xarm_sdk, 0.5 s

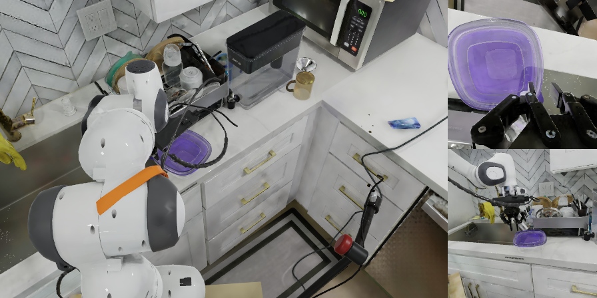R 459 1 103, 1 0 -100, -71 70 -1, 31. Camera -263 -153 1026, 62 -4 -78, -6 -100 0
arm.set_servo_cartesian([459.3, 1.4, 102.9, -179.6, 0.1, -134.5])
arm.set_gripper_position(293)

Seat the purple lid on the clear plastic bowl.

arm.set_servo_cartesian([455.5, 2.5, 159.0, -179.8, -0.1, -134.5])
arm.set_gripper_position(287)
